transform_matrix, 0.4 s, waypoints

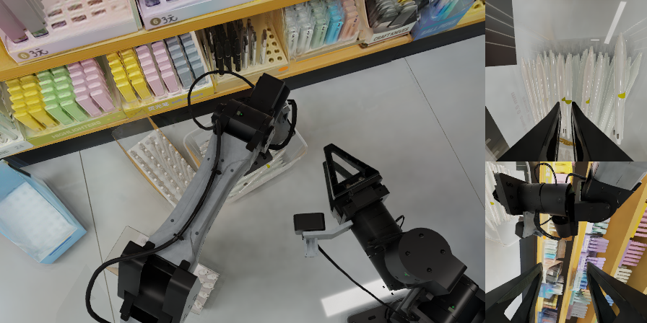R 277 -184 252, 98 15 -10, 8 16 98, 65. L 404 -83 55, 24 -1 -97, -94 -23 -23, 18. Camera 150 -3 792, 30 -10 -95, -30 -95 0
right matrix: -0.167 0.077 0.983 0.277 0.975 0.165 0.152 -0.184 -0.150 0.983 -0.103 0.252; gripper: 0.065
left matrix: 0.225 -0.945 0.238 0.404 -0.972 -0.233 -0.005 -0.083 0.060 -0.230 -0.971 0.055; gripper: 0.018

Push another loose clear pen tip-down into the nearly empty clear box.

right matrix: -0.166 0.077 0.983 0.277 0.975 0.164 0.152 -0.184 -0.150 0.983 -0.102 0.252
left matrix: 0.227 -0.941 0.250 0.406 -0.971 -0.237 -0.010 -0.085 0.068 -0.241 -0.968 0.057; gripper: 0.017
